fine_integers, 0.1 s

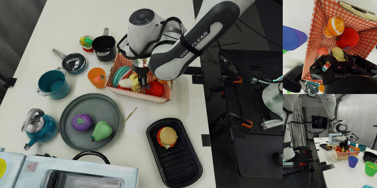R 572 -54 60, 0 0 -100, -16 99 0, 44. Camera 551 354 739, 3 -46 -89, -100 -6 0
57166,-5430,6016,2577,-31286,-10,4395

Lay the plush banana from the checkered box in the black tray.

55627,-5262,7919,2577,-31276,-10,324
